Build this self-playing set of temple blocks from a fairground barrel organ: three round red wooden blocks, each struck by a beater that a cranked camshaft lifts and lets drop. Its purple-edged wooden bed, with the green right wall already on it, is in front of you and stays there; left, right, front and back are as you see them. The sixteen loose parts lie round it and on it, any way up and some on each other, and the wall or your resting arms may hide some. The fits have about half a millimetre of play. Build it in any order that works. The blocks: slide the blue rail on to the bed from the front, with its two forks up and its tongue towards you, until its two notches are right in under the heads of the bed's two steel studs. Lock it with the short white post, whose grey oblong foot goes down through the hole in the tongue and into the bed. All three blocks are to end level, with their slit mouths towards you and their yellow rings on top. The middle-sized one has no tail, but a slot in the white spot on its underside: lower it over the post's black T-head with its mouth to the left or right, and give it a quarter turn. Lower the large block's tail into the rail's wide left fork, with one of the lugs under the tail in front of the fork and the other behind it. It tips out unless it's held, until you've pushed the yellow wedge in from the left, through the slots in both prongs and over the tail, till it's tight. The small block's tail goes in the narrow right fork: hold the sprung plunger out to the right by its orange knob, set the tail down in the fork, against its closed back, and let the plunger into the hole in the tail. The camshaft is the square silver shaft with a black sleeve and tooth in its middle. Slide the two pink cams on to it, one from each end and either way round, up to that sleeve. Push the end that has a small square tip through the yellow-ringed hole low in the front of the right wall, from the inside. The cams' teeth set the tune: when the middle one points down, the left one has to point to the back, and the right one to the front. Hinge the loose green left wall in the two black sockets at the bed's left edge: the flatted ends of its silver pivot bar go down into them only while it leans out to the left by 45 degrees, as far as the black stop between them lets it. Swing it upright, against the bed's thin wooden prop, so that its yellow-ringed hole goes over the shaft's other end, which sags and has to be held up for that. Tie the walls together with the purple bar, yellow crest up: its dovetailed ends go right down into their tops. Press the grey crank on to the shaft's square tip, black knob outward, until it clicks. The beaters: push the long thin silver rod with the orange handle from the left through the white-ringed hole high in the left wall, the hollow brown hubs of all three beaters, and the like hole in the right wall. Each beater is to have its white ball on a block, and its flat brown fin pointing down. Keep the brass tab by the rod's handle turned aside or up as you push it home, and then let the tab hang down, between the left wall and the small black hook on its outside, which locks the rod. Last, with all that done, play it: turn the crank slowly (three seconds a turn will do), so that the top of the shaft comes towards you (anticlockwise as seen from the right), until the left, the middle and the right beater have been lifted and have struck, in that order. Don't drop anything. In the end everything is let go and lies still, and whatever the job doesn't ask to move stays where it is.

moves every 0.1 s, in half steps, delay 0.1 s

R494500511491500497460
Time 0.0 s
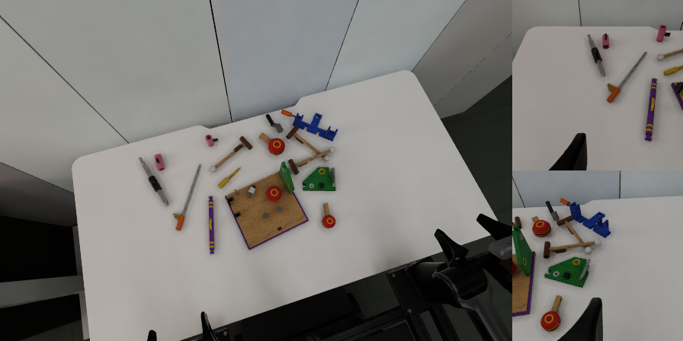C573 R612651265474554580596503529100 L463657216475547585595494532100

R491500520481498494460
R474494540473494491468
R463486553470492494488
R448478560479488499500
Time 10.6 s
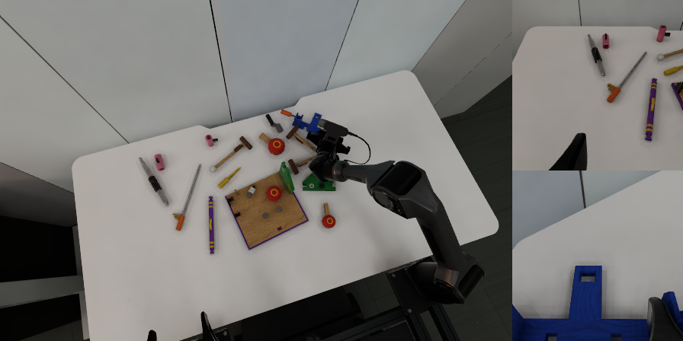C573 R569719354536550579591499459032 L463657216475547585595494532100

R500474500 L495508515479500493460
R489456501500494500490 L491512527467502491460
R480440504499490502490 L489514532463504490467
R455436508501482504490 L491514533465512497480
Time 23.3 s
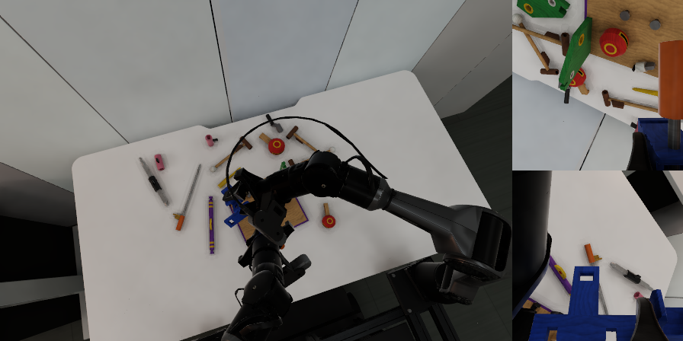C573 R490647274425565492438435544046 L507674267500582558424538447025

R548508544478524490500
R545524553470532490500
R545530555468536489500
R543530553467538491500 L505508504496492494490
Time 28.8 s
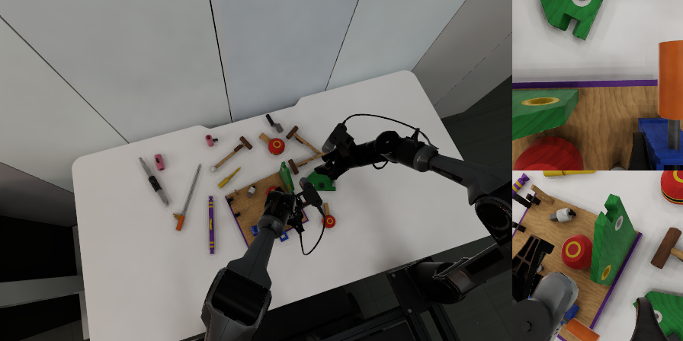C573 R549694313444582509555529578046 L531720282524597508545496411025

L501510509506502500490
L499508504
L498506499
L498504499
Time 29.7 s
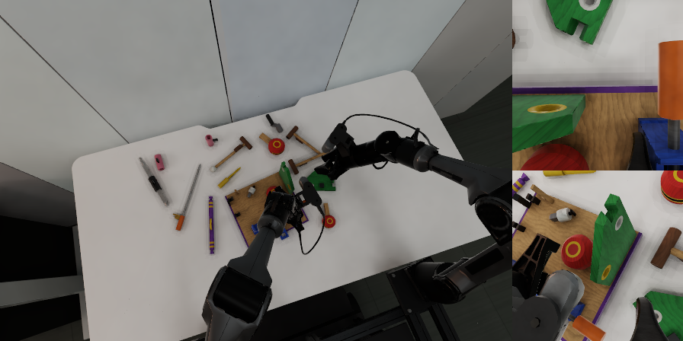C573 R549694313444582509555529578046 L531722284525596511546498411025

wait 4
L499500502
L499500504
L497500508
L497498509
L495498513
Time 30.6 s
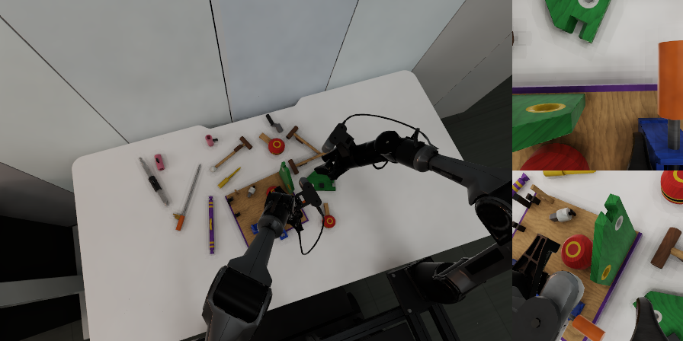C573 R549694313444582509555529578046 L531722284524596511545499411025

L495500513
L494500513
L494500513
L490500516
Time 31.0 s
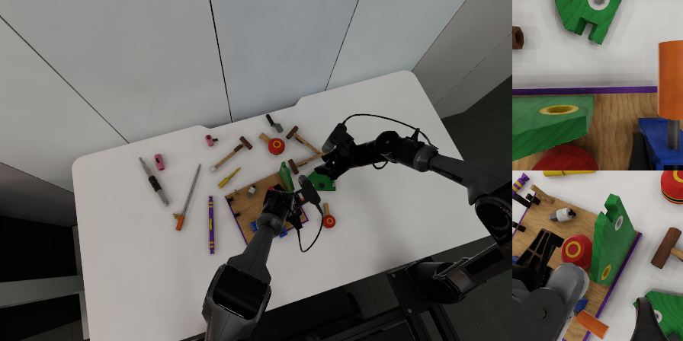C573 R549694313444582509555529578046 L531722286525596511545499411025

L490500518
L490500518
L490500518
L490500518
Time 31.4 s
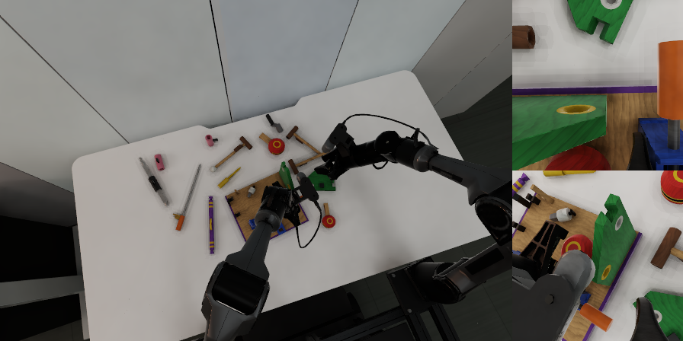C573 R549694313444582509555529578046 L530722288525596511545498411025

L488500521
L487500525
L487500525
L488500523
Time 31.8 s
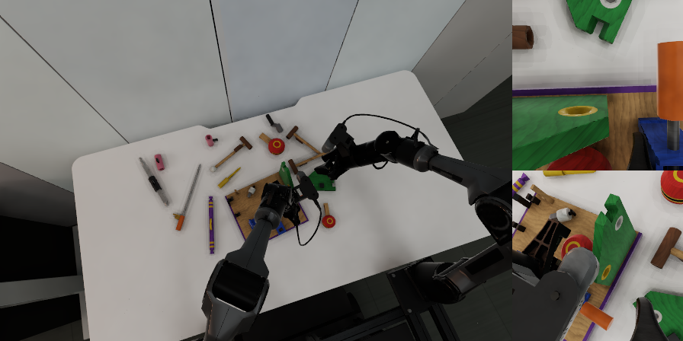C573 R549694313444582509555529578046 L529722288525597508544496410025

L488500523506500500490
L488500523506500500490
L488500523506500500490
L488500523506498500490
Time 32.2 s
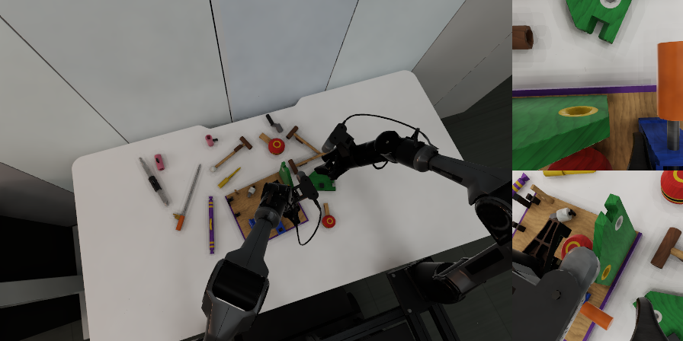C573 R549694313444582509555529578046 L529722288525597508544496410025

L500500500500500500490
hold
hold
hold
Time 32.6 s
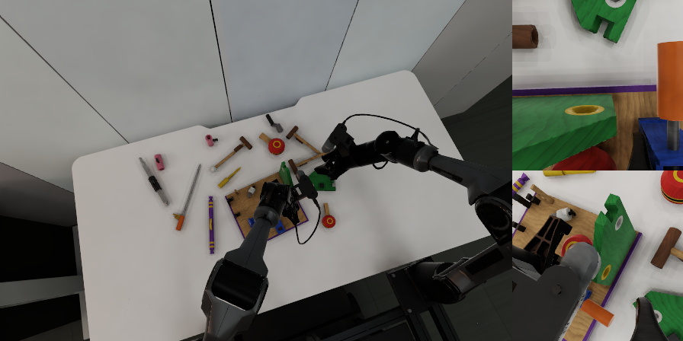C573 R549694313444582509555529578046 L529722288525597508544497410025

L504500495
L505500491501500503490
L504500495503500503490
L501500498505500504490
L497500501
L496500505
L495500509
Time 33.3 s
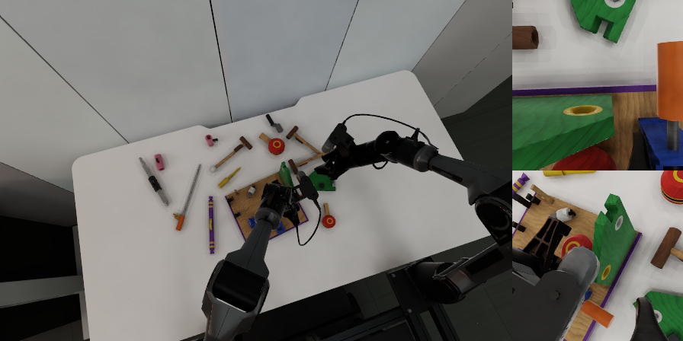C573 R549694313444582509555529578046 L529722288524597510544499410025

L496500511
L493500515
L492498516
L492498516
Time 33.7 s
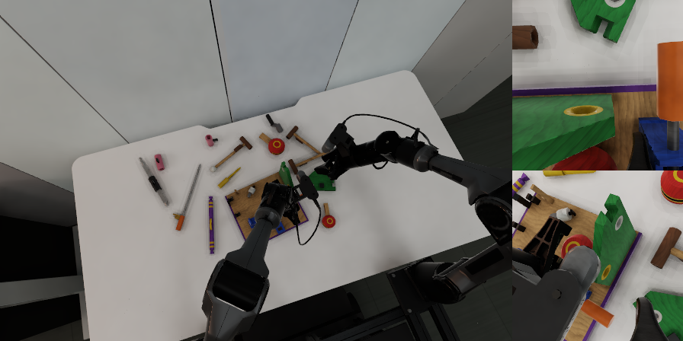C573 R549694313444582509555529578046 L529722288523597509544498410025

L492500516
L494500517
L492498516
L494498517
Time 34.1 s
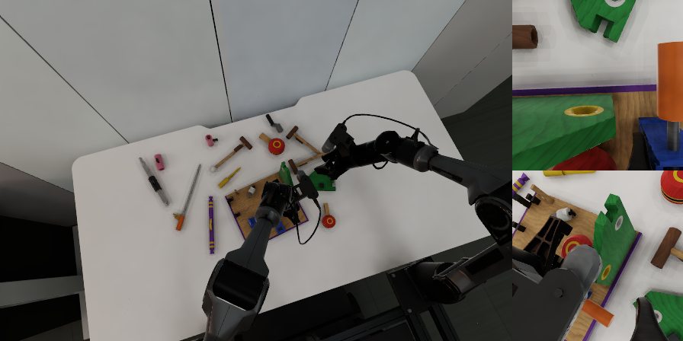C573 R549694313444582509555529578046 L529722288523597508544497410025

L495500515
L492500516
L495500515
L493500515
L494498517508500501490
L492498516510500501490
L494498519513500500490
L492498518515500501490
L500500500500500500490
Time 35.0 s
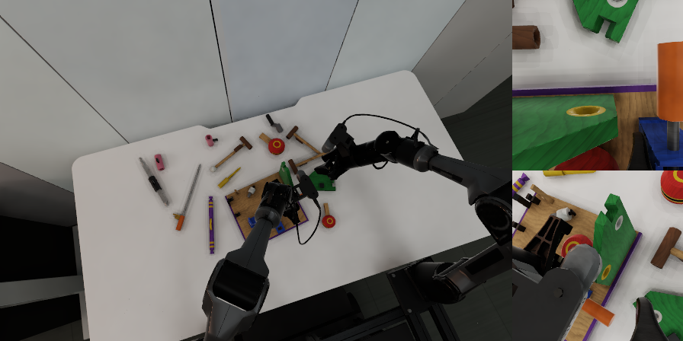C573 R549694313444582509555529578046 L529722289523597510544498410025

hold
hold
hold
hold
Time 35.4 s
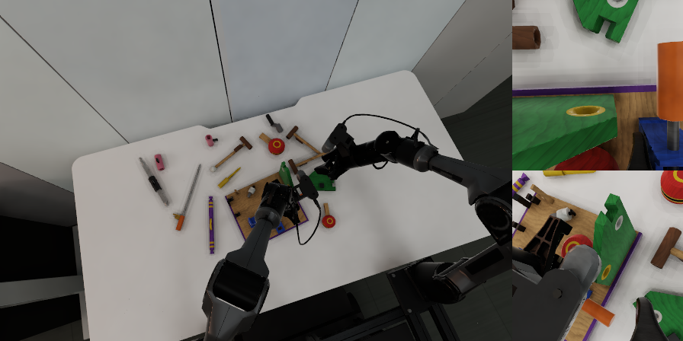C573 R549694313444582509555529578046 L529722289523597510544499410025

L499500502502500501524
L499500502502500501524
L499500502502500501519
L504498495
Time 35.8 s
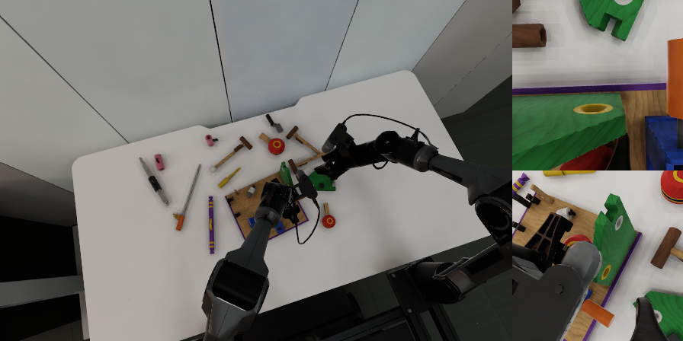C573 R549694313444582509555529578046 L528722290522597511543500410046

L506498494
L504498493
L504498495
L504498495
L504498495
L504498495
L503498497
L503498499
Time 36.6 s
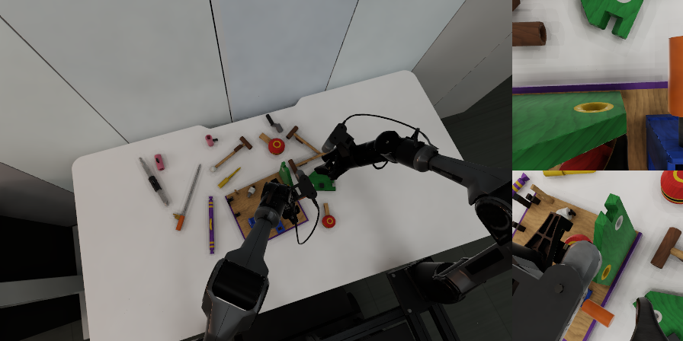C573 R549694313444582509555529578046 L528723290522597511543500410047

hold
L499486497
L496476494
L490460492
L485448489
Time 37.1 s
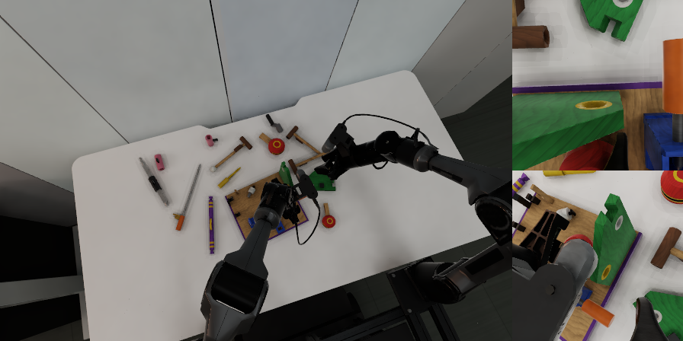C573 R549694313444582509555529578046 L528720290523597512543501410047

L485462493
L487482494
L488498498
L490502499
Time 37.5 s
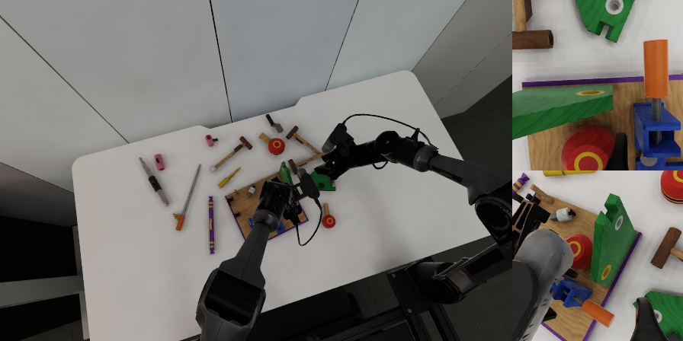C573 R549694313444582509555529578046 L528714288524596512543500409047

L489502501
L489502501
L491502501
L494502500
hold
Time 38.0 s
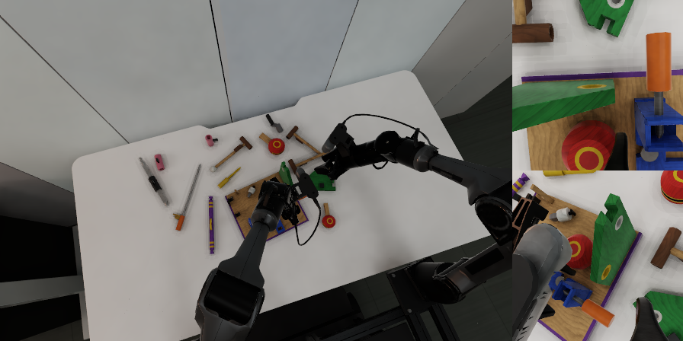C573 R549694313444582509555529578046 L527714288523597511543500410047

hold
hold
L484486505502490501484
L466470512500480500484
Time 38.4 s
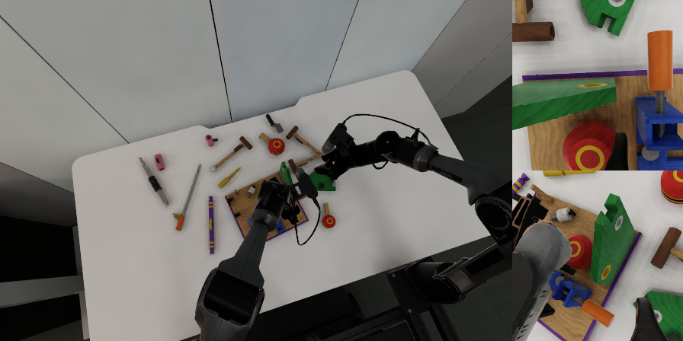C573 R549694313444582509555529578046 L526714288523597511544500410043

L444454517500468500492
L430444520500460500500
L421458520500456500500
L418476517498454499500
